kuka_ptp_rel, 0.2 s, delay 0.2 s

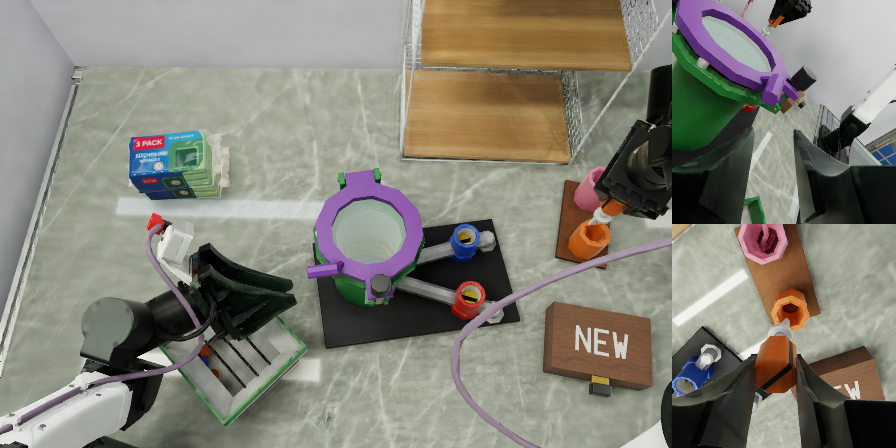R joints -6 101 93 -57 11 25, 389 -358 172, 39 -23 -89, -53 -85 -2, 30. L joints -16 72 10 73 48 -49, 231 96 194, 45 -89 13, -72 -27 64, 31. Camera 6 -4 869, 43 5 -90, 5 -100 -3

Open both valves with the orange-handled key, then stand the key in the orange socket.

R: PTP_REL {A1 -0.38, A2 0.11, A3 -1.03, A4 0.71, A5 -0.36, A6 -0.36}
R: GRIP(0.0)
L: GRIP(31.6)
